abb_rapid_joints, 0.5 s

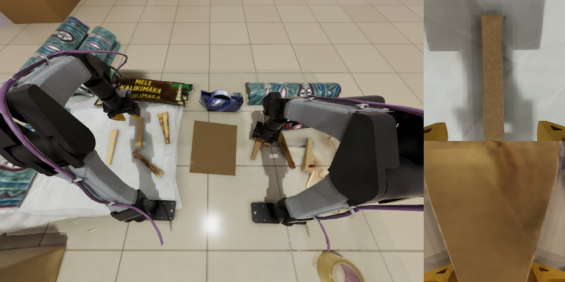R joints 6 106 64 -49 -1 29, 309 -219 15, -2 1 -100, -40 -92 0, 38. L joints 19 119 102 -75 0 7, 370 378 97, -3 -1 -100, 21 -98 1, 52. Camera 60 6 563, 40 1 -92, 2 -100 0
T_ROB_R: MoveAbsJ [5.7,105.7,64.0,-49.3,-0.6,29.2], vmax, fine, tool0;
T_ROB_R: g_MoveTo 38.1;
T_ROB_L: MoveAbsJ [19.2,119.0,102.3,-75.2,0.0,7.0], vmax, fine, tool0;
T_ROB_L: g_MoveTo 52.0;

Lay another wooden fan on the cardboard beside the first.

T_ROB_R: MoveAbsJ [6.0,102.5,68.9,-57.6,-0.6,29.5], vmax, fine, tool0;
T_ROB_R: g_MoveTo 30.0;
T_ROB_L: MoveAbsJ [20.1,110.9,75.6,-53.9,0.1,8.0], vmax, fine, tool0;
T_ROB_L: g_MoveTo 51.4;
